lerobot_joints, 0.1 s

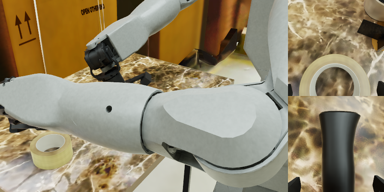R joints -65 2 100 63 1 45 89, 422 191 58, -42 -18 -89, -38 92 0, 75. L joints 7 56 -15 -84 14 17 63, 567 411 114, 29 -59 -75, -89 -46 1, 89. Camera 53 883 569, 37 -78 -50, -90 -43 -1
{"right_j1.pos": -64.5, "right_j2.pos": 2.3, "right_j3.pos": 100.5, "right_j4.pos": 63.3, "right_j5.pos": 0.9, "right_j6.pos": 45.0, "right_j7.pos": 89.5, "right_grip.pos": 84, "left_j1.pos": 7.0, "left_j2.pos": 56.3, "left_j3.pos": -14.6, "left_j4.pos": -83.9, "left_j5.pos": 14.4, "left_j6.pos": 16.8, "left_j7.pos": 62.7, "left_grip.pos": 99}

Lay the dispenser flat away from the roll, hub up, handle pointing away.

{"right_j1.pos": -63.9, "right_j2.pos": 2.1, "right_j3.pos": 100.6, "right_j4.pos": 63.1, "right_j5.pos": 2.3, "right_j6.pos": 45.0, "right_j7.pos": 88.1, "right_grip.pos": 85, "left_j1.pos": 2.7, "left_j2.pos": 57.1, "left_j3.pos": -12.0, "left_j4.pos": -88.5, "left_j5.pos": 16.0, "left_j6.pos": 20.8, "left_j7.pos": 58.8, "left_grip.pos": 100}
